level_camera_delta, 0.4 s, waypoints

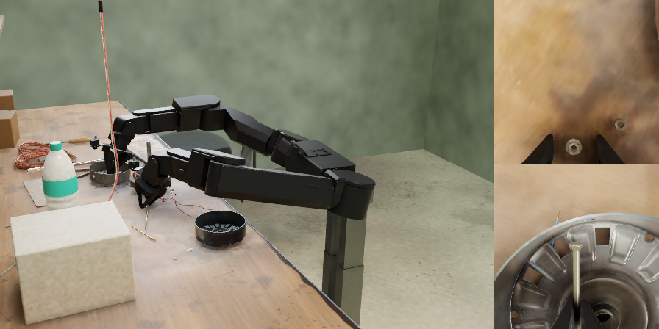R -470 713 1872, -31 92 -25, -64 -1 77, 6. L -317 736 1667, -37 90 25, 57 1 82, 29. Base. Camera 750, 0 34 94, 100 0 0

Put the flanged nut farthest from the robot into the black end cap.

R500500500500500500513 L499505501500500500471 B500500500
